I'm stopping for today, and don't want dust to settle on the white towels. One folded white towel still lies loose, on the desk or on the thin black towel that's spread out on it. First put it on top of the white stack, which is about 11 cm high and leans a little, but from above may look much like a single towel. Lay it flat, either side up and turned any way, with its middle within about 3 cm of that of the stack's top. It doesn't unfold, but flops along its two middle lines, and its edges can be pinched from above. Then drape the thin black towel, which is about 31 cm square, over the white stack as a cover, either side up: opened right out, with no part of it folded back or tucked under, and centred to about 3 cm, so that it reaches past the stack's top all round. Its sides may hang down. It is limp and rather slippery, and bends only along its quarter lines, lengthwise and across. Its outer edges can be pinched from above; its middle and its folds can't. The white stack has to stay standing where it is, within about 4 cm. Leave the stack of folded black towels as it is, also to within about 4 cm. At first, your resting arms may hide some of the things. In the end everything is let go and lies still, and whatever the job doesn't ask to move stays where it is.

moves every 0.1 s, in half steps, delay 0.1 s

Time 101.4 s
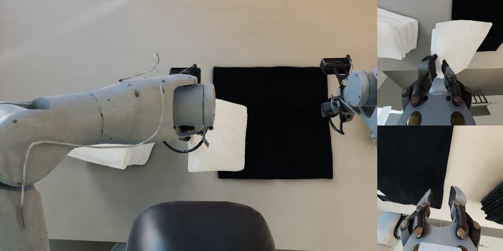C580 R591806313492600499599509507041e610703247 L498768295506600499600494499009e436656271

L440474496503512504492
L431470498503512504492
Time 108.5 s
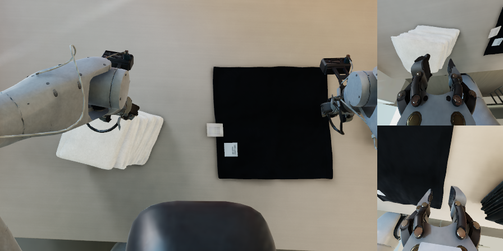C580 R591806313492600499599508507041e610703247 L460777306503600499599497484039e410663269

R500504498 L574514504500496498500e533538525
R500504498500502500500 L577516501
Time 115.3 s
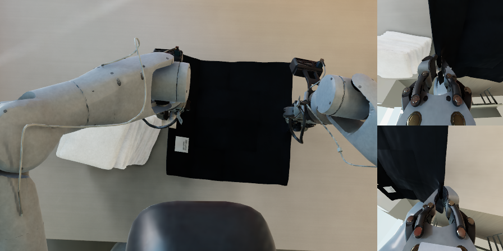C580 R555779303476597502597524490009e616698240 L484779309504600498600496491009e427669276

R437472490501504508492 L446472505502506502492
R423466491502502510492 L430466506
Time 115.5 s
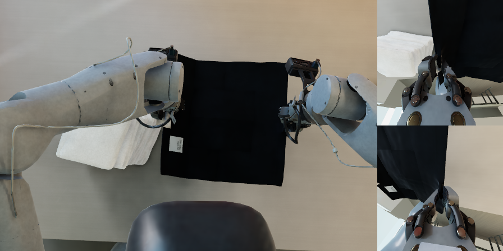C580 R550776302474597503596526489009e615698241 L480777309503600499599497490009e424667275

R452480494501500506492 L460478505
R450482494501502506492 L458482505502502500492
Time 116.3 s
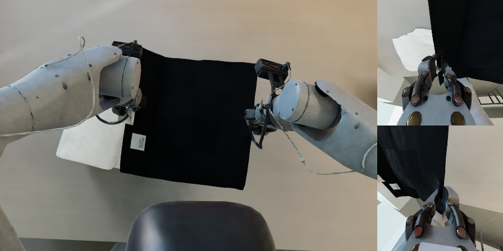C580 R529769299467594506593533485009e611702247 L458770310502600499599498485009e410659268

R448486491499500506492 L458486503e462500482
R450488490501502506492e484474523 L462486502
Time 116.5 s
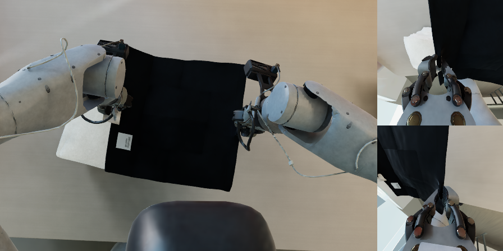C580 R523768299465593506592536484009e609702249 L452769309501600499599499484009e406658266

R435486489501504506492 L446484503502504500492
R427484488503502506492 L428482506500504502492
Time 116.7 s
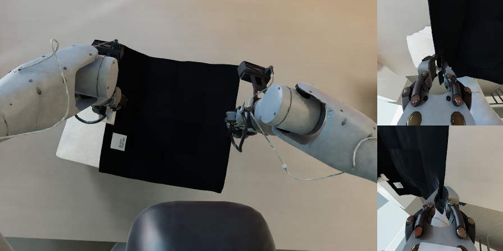C580 R517767298463592507591538482009e607699251 L448768310501600499598499482009e403657263

R454488492 L458488503
R454492492501500504492 L458490505e470502481
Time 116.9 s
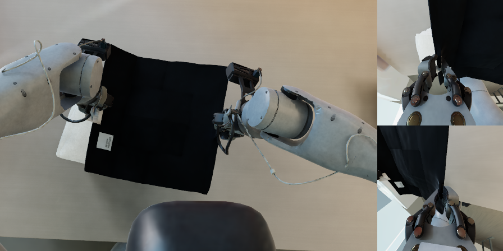C580 R512766297462592508590539482009e604698254 L442767309501600499598499481009e400657261

R437492488499504506492e470490527 L442490506502504500492e459504475
R424490485501502508492 L432490506502504500492
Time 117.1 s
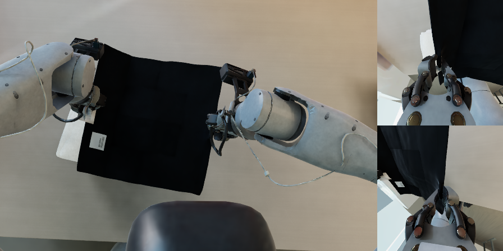C580 R506766296460591509589541480009e602697256 L437766310501600499598499479009e397657259

R452492490 L458492503
R451496486498502502492e470490523 L458494503502502500492
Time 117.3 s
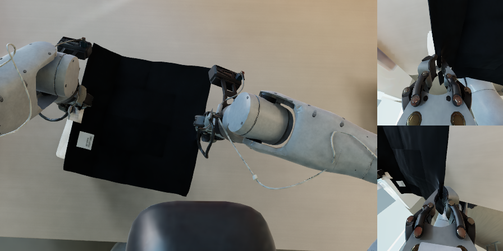C580 R501765295458590510588543481009e599697258 L431766309500600499598500479009e394657257

R434500485498506502492e455488532 L444494506502506500492
R423498487 L428498506502504502492
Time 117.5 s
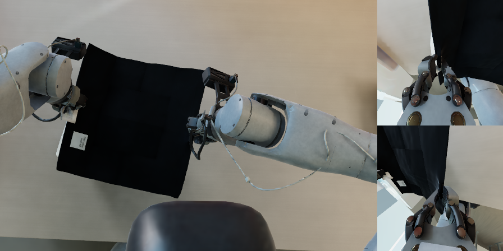C580 R495765294458590511587544478009e595697261 L426766310500600499597499476009e391657255

R452498490 L456496505
R451504488498504500492 L458502505500502500492e475516484
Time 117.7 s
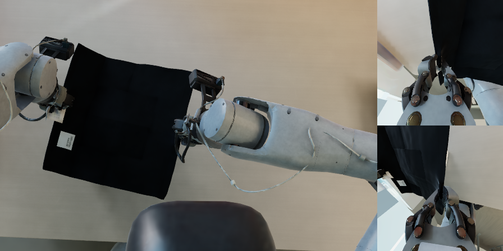C580 R488765293458590512587544477009e590698264 L420766310500600499597500475009e388658253

R438510484498508500492e448494527 L445506509502506500492e470522481
R424512481498506502492e434488530 L434514507502504500492
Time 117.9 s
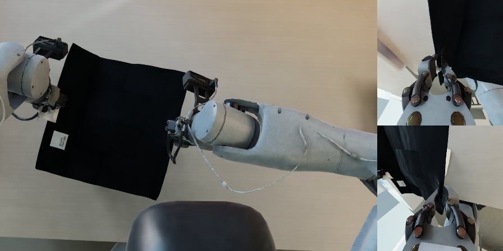C580 R482767292458590513586544474009e584697267 L414767310500600499596500472009e386660251

R456508489 L460508505
R468526491 L468526503
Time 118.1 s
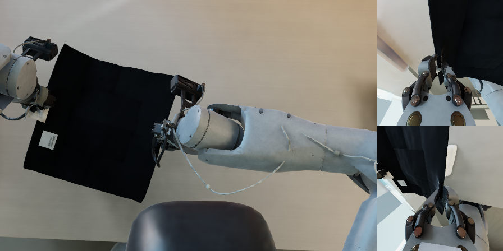C580 R478768291458590513586544474009e581698268 L410769310500600500596500472009e384661250

R466548494e458496513 L466544504
R464556490e450492517 L459552499
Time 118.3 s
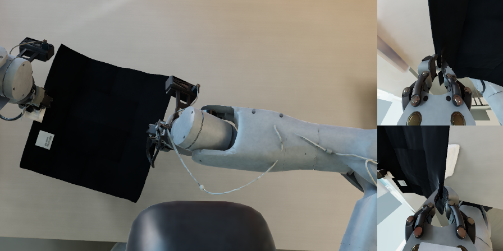C580 R474773291457589513585545473009e577697270 L407774310500600500596500471009e384664251

R480532491 L474530500
R495528493 L486528502e494522503
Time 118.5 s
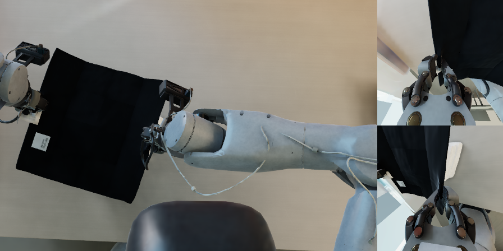C580 R473776290458590513586544474009e575697270 L404777310500600499596500472009e383665251

R501532496e487488504 L493532505
R505536495e487484504 L495532505
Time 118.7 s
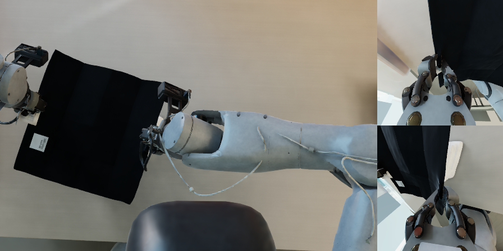C580 R473779290457589513585545473009e574697270 L404780310500600499596500472009e383667252

R506526499 L495524507
R504520499 L499518506
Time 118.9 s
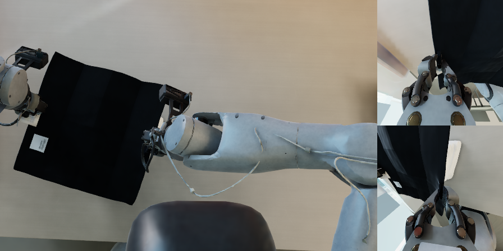C580 R474783290458590512586544474009e573696271 L403784310500600500596500472009e383669253

R502516500 L499514506
R500516498 L501510506
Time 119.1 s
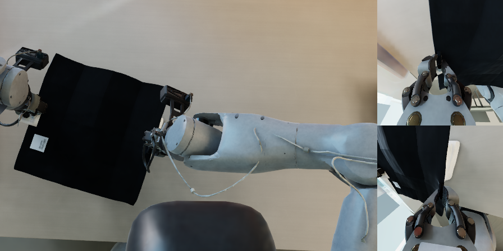C580 R474784290458590512586544473009e573697271 L402785310500600500596500472009e384670254

R500514500e489488504 L501510504
R502514500e489486504 L501510504
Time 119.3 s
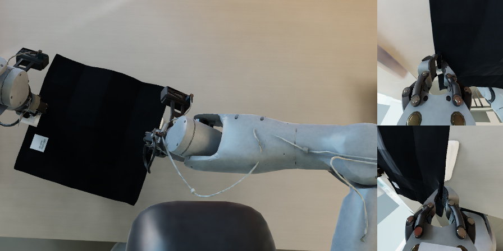C580 R474786290457590512586545474009e572696271 L402786310500600500596500472009e384671254

R504512499 L501510506
R500508500 L501506506
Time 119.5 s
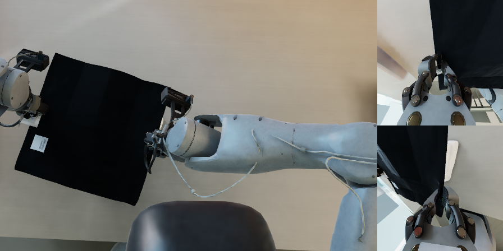C580 R474787289458590512586544474009e571696271 L402788310500600500596500472009e384671255

L501502506
L503498506
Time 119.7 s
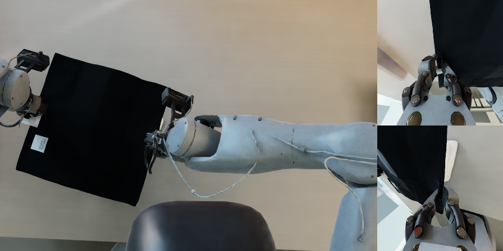C580 R474787289458590512586544474009e571696271 L402788310500600499596500472009e384671255

L503496506
L503496506
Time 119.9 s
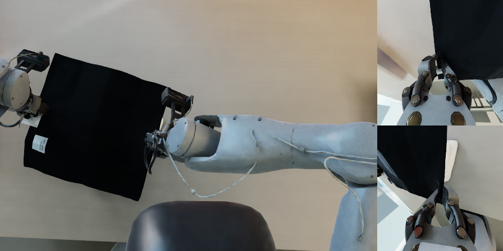C580 R474787289458590512586544474009e571696271 L402788310500600499596500472009e384672255

L503496506
L503496504
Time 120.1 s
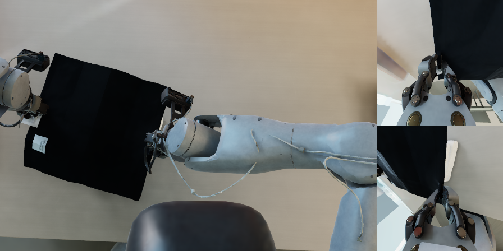C580 R474787289458590512586544474009e571696271 L402788311500600499596500472009e384671255

L501498504
hold
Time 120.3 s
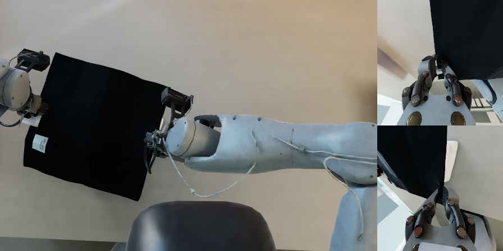C580 R474787290458590512586544474009e571696271 L402788311500600500596500472009e384671255

hold
hold
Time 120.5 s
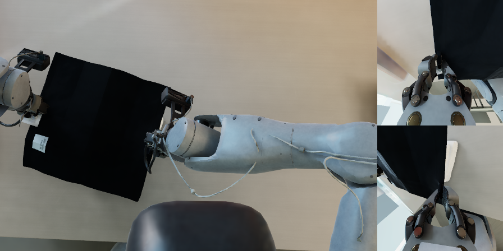C580 R474787290458590512586544474009e571696271 L402788311500600500596500472009e384671255

hold
R500500500500500500537 L500500500500500500537
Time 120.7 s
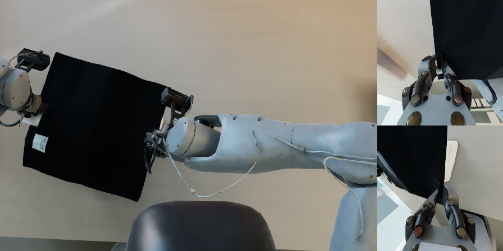C580 R474787290458590512586544474013e571696271 L402788311500600500596500472012e384671255

R500500500500500500537 L500500500500500500537
R500500500500500500529 L500500500500500500529
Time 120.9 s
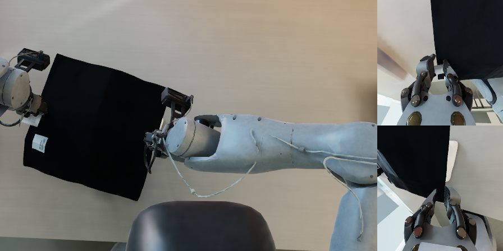C580 R474787290458590512586544474036e571696271 L402788311500600500596500472036e384671255

R500500500500500500509 L500500500500500500510
hold
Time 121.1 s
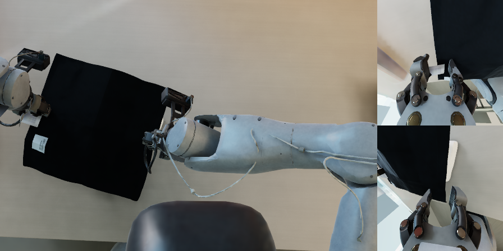C580 R474787290458590512586544474045e571696271 L402788311500600500596500472045e384671255

hold
hold
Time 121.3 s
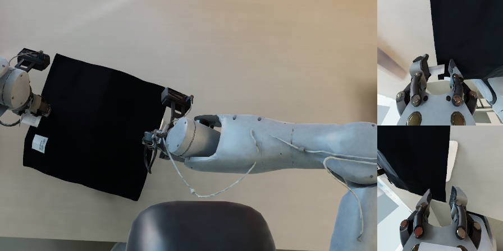C580 R474787290458590512586544474045e571696271 L402788311500600500596500472045e384671255

hold
R506492497 L500492498
R511484494 L500484498
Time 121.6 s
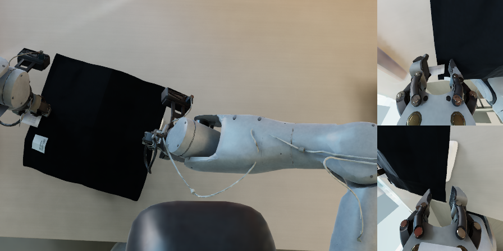C580 R474787289458590512586544474045e572695271 L402787311500600500596500472045e384671255

R535450482 L499450492
R554418472 L496420487
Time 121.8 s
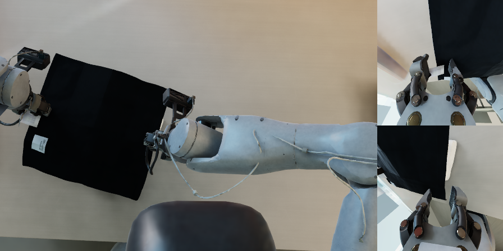C580 R477783287458590512586543473045e575692270 L402783310500600499596500472045e383669252

R562400471 L498404490
R564400473 L498404490
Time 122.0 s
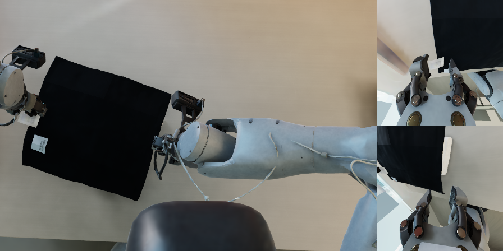C580 R483774284458590512586543473045e583687267 L402774309500600499596500472045e381665248

R538438487 L499442494e477496463
R512478500e513476492 L500482500e485510484
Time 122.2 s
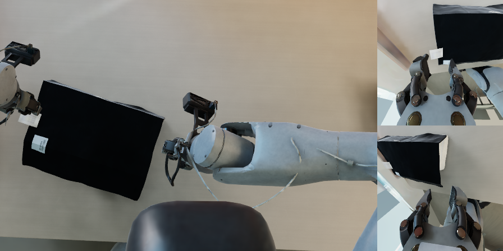C580 R488766282458590513586544473045e588682265 L402766308499600500596501472045e378664244

Re498488500 L503502495
L501502496
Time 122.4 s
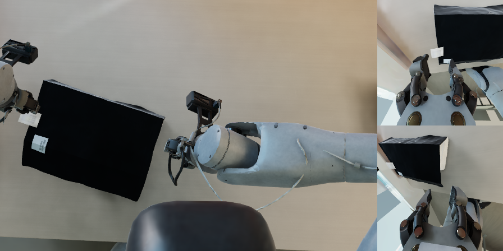C580 R488766283458590513586544473045e588681264 L402767308500600500596500472045e378664244

hold
hold
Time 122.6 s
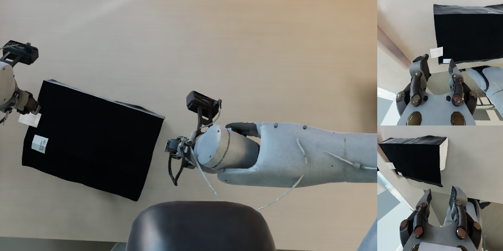C580 R488766282458590513586544473045e588681264 L402767308500600500596500472045e378664244

hold
hold
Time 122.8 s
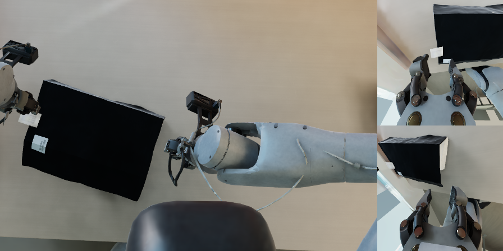C580 R488766282458590513586544473045e588681264 L402767308500600500596500472045e378664243

hold
hold
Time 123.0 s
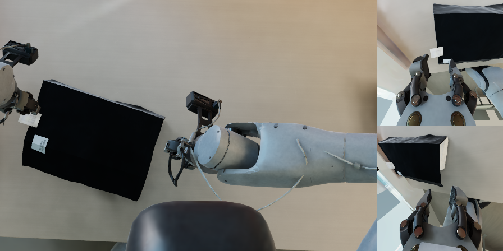C580 R488766282458590513586544473045e588681264 L402767308500600500596500472045e378664243

hold
hold
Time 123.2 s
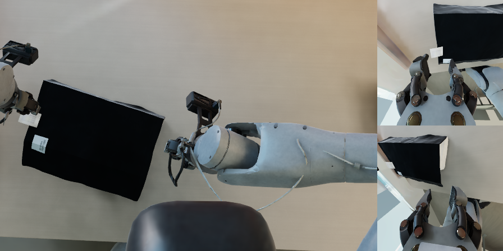C580 R488766282458590513586544473045e588681264 L402767308500600500596500472045e378664243

hold
hold
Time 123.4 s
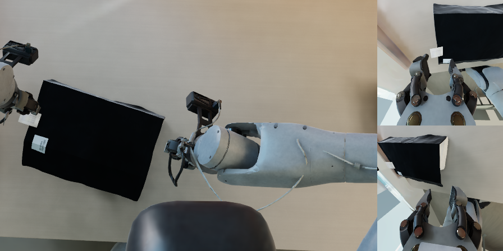C580 R488766282458590513586544473045e588681264 L402767308500600500596500472045e378664243

hold
hold
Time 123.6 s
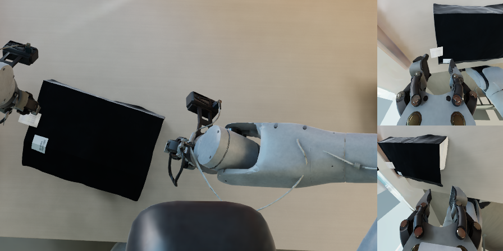C580 R488766282458590513586544473045e588681264 L402767308500600500596500472045e378664243

hold
hold
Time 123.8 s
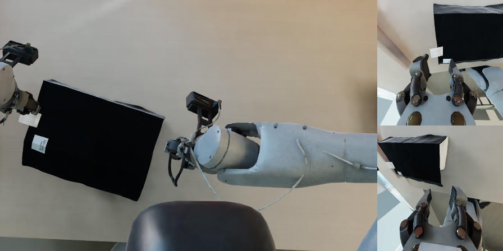C580 R488766282458590513586544473045e588681264 L402767308500600500596500472045e378664243

done
